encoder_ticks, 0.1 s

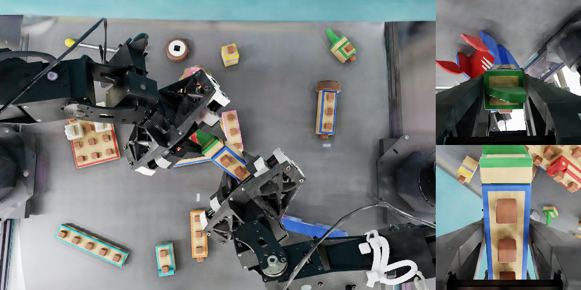R joints 15 9 2 -38 82 -116, 15 -56 219, 59 15 -79, -63 70 -34, 31. L joints 12 0 7 -19 39 -106, 50 -10 250, -15 -55 -82, 61 -70 36, 30. Camera -13 -23 721, 12 0 -99, 2 -100 0
2223,2145,2075,1619,2981,732,31,2186,2048,2124,1837,2491,840,30

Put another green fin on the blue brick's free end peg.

2194,2141,2069,1602,2976,732,0,2147,2062,2124,1829,2483,839,0
